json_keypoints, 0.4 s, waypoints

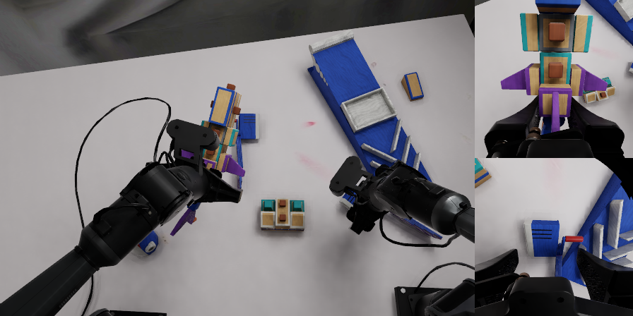R 228 -218 65, 24 -3 -97, 71 -68 19, 80. L 255 100 222, 46 -16 -88, -40 -91 -5, 31. Camera -4 -1 843, 42 6 -91, -8 -99 -10
{"right": {"points": [198.9, -215.2, 181.3, 192.2, -184.4, 55.1, 263.3, -252.1, 74.5]}, "left": {"points": [200.5, 118.7, 327.4, 244.9, 76.6, 221.0, 265.5, 123.3, 223.4]}}

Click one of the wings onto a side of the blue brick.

{"right": {"points": [199.1, -216.0, 181.4, 192.2, -184.9, 55.4, 263.5, -252.5, 74.5]}, "left": {"points": [190.5, 120.3, 328.7, 253.5, 97.0, 228.7, 265.5, 111.7, 234.8]}}
